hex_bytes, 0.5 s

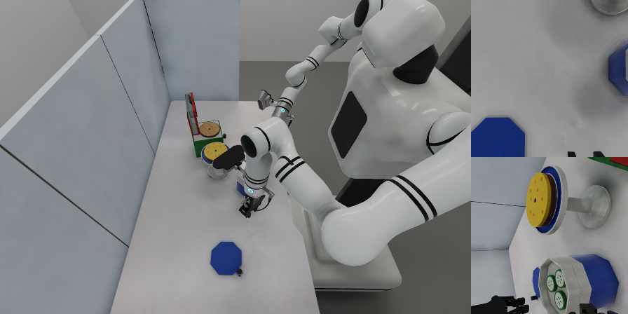R 106 614 537, -45 47 -76, 23 88 41, 0. L 51 620 290, 0 100 0, 72 1 70, 24. Camera 730, 0 77 64, 100 0 0

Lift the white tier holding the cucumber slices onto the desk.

800800800800800800FFF9F2AFA6F2800800800A0C
